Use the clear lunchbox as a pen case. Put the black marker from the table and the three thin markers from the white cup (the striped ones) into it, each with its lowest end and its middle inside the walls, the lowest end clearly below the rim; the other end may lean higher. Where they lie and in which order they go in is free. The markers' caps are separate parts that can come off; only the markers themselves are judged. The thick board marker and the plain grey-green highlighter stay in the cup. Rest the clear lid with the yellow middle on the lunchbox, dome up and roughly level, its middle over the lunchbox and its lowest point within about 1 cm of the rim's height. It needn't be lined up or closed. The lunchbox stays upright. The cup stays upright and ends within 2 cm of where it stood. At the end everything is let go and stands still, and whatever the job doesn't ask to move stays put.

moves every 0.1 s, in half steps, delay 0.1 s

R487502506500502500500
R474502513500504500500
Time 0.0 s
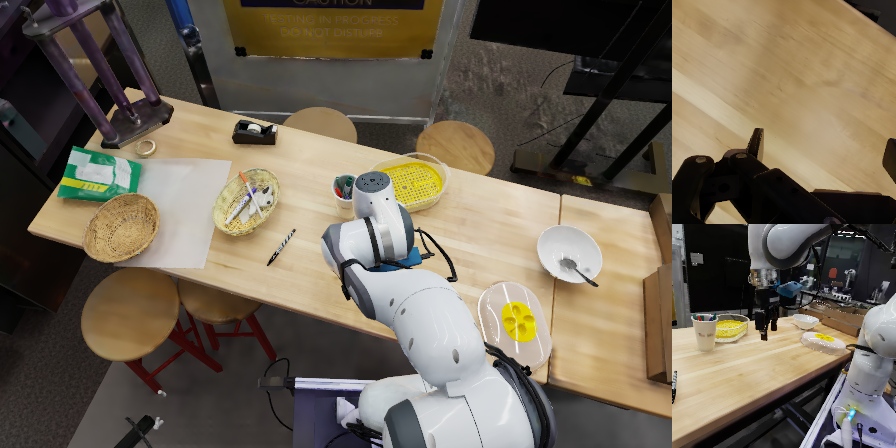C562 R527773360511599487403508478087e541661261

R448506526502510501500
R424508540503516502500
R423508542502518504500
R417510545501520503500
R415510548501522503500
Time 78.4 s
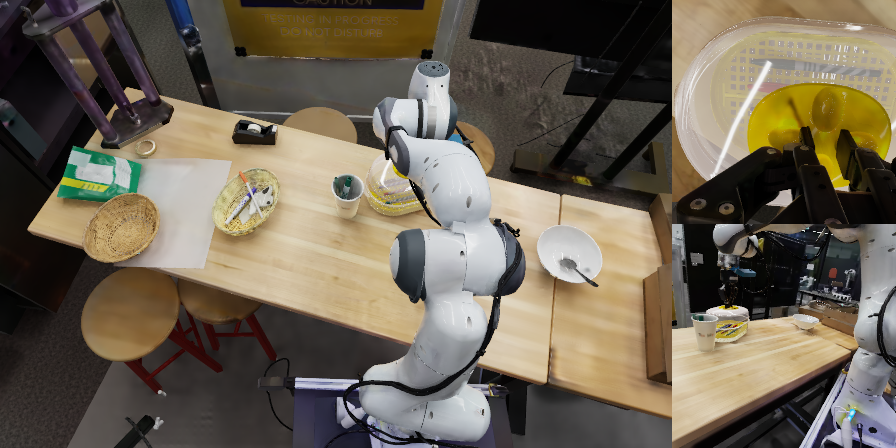C562 R552769439500600498404499472023e549674324

R498522499
R497514501
R497510501
R497508501
R497508498
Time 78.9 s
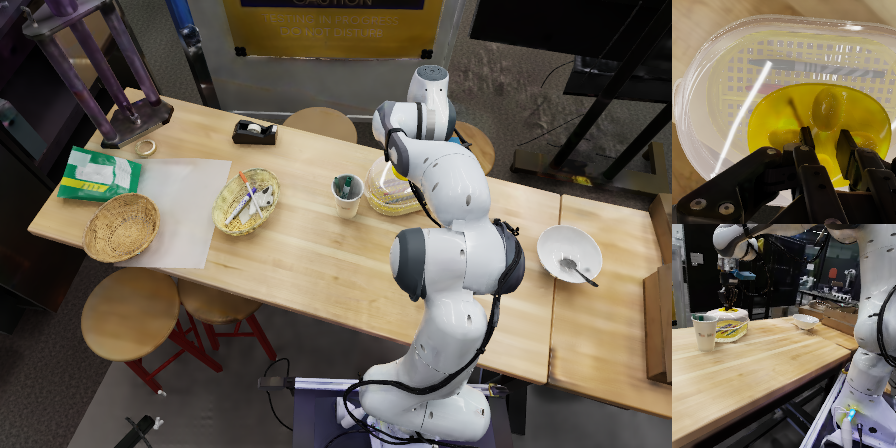C562 R552771440499600498404499472023e549674325

R498506496
R499502495503500499514
R499502495501500498512
R499502493500500500512
R499500493500500500505
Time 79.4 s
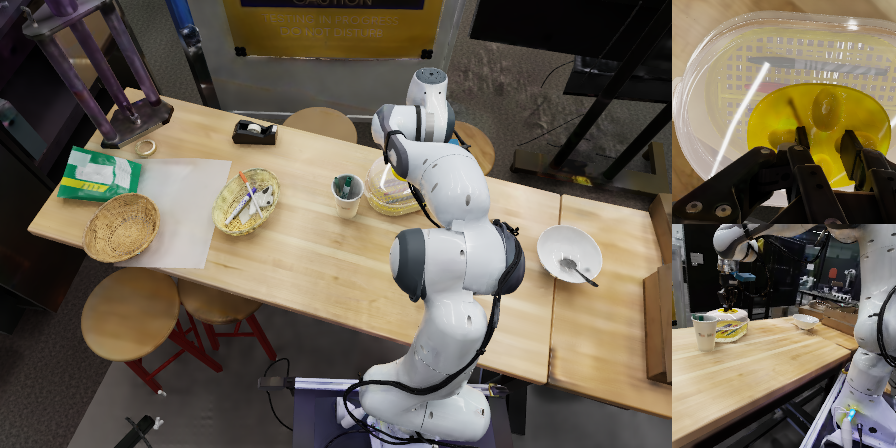C562 R552772440500600500404500472032e549674325

R501498494
R500498496
R500498496
hold
hold
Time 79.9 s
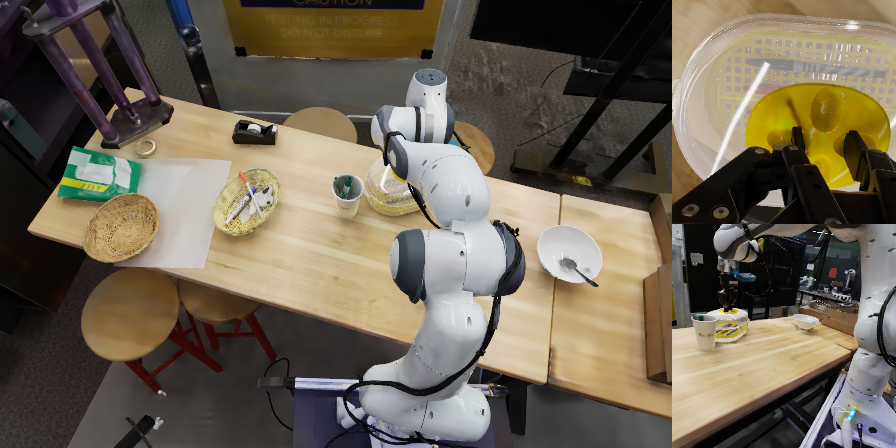C562 R552772439500600500404500472035e548673324

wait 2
R502488501
R502480501
R499448502
R497420501
R496390500497500501540
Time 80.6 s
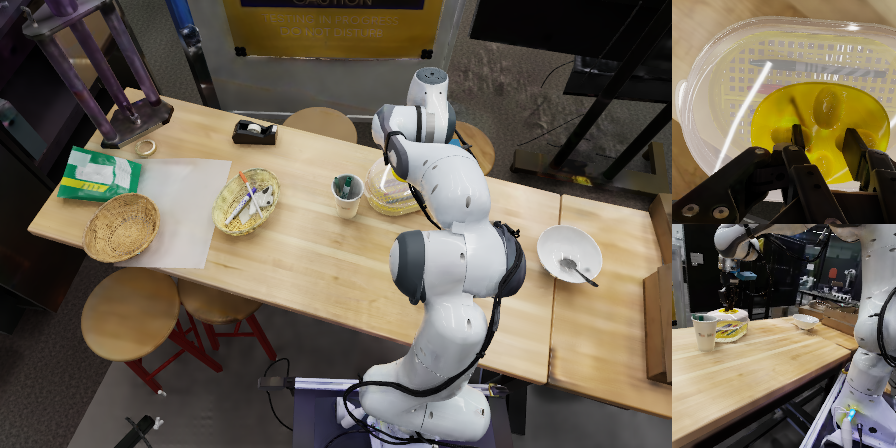C562 R552771439500600501404501472035e548673323

R495372504499500502540
R494388506498500503540
R493412508498498503540
R493450508497498505533
R494478510497498505524
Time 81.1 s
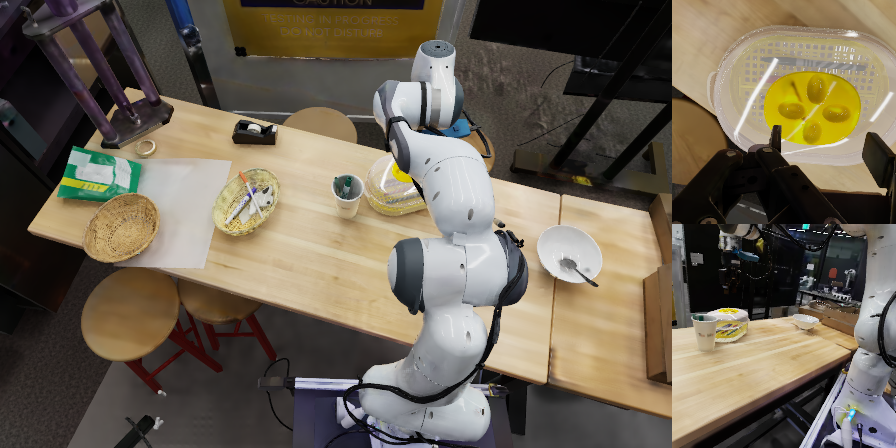C562 R553751438502600501404502473063e547670318

R494496510497498505516
R494500510497498505507
R494500510497498505500
R494500510497498505500
R496500511
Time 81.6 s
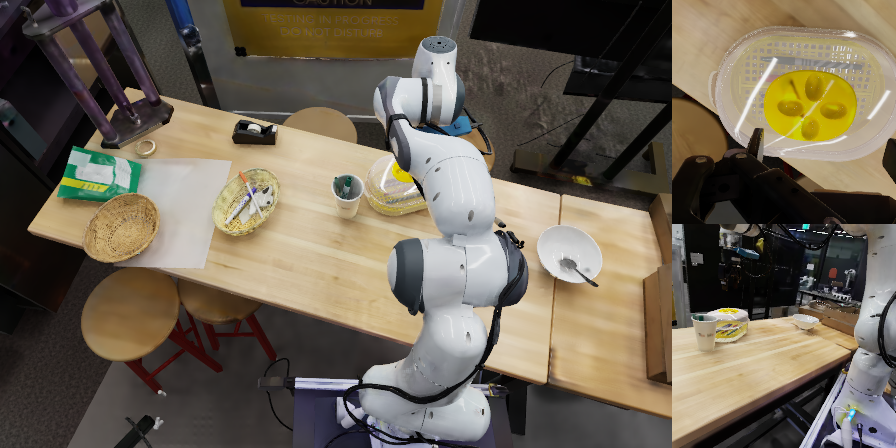C562 R552748438501600501404501473087e547670318

R498500512
R499502511
R499502506
hold
hold
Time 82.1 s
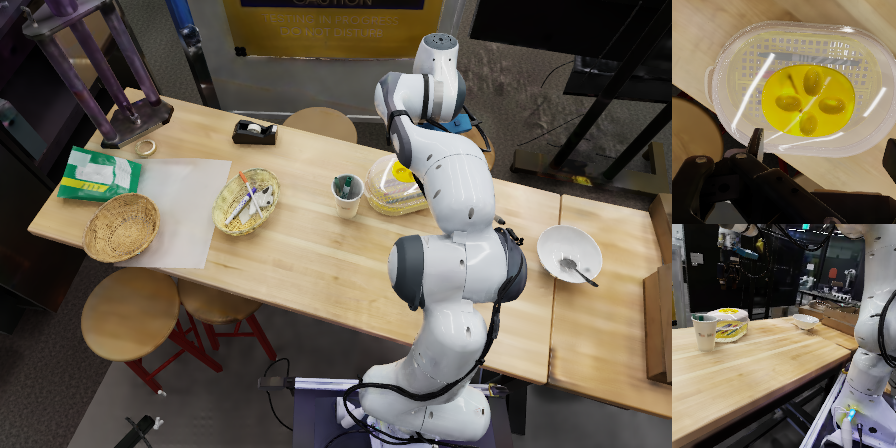C562 R552749439500600500404500472087e547671320

hold
hold
hold
hold
hold
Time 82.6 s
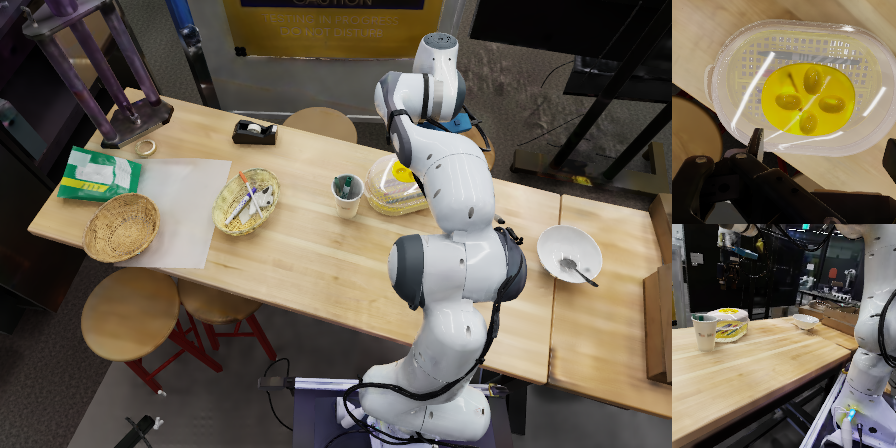C562 R552749440499600500404499472087e547671321

hold
hold
hold
hold
hold
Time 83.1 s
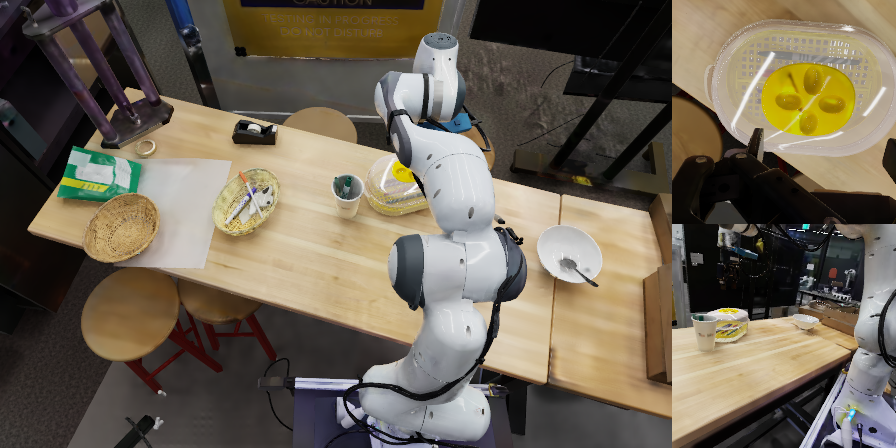C562 R552749440499600500404499472087e547671321

hold
hold
hold
hold
hold
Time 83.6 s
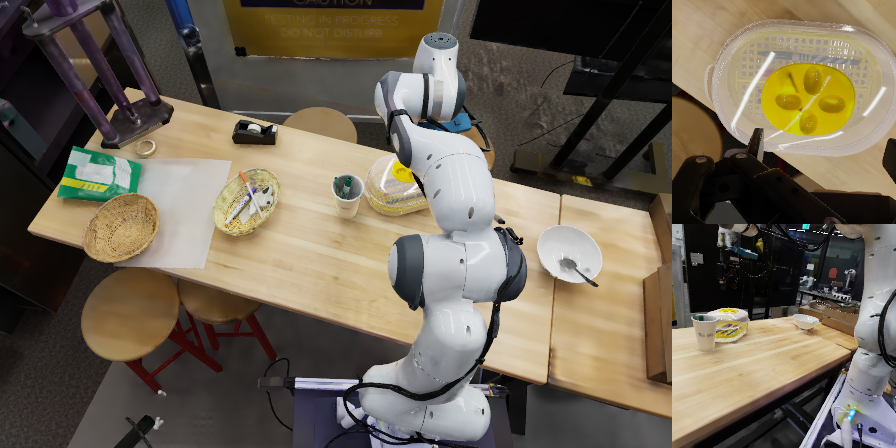C562 R552748440499600500404500472087e547671321

done
